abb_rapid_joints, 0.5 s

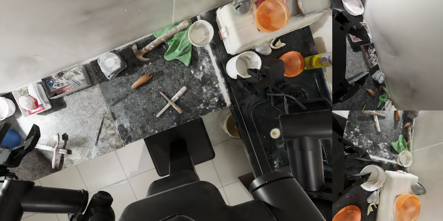R joints 43 -23 -34 -138 -13 63 34, 251 -421 129, 49 10 -87, 19 -98 -1, 43. L joints 4 8 47 -129 -30 48 -92, 373 434 279, 74 -35 -58, -40 -92 4, 103. Camera 286 -99 880, -9 6 -99, -34 -94 -3
T_ROB_R: MoveAbsJ [43.0,-23.5,-34.5,-138.0,-12.5,63.4,33.8], vmax, fine, tool0;
T_ROB_R: g_MoveTo 42.6;
T_ROB_L: MoveAbsJ [4.3,8.1,46.7,-128.8,-29.6,47.6,-91.7], vmax, fine, tool0;
T_ROB_L: g_MoveTo 103.0;

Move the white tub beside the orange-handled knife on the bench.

T_ROB_R: MoveAbsJ [38.6,-24.3,-28.7,-131.0,-11.2,60.0,31.0], vmax, fine, tool0;
T_ROB_R: g_MoveTo 43.6;
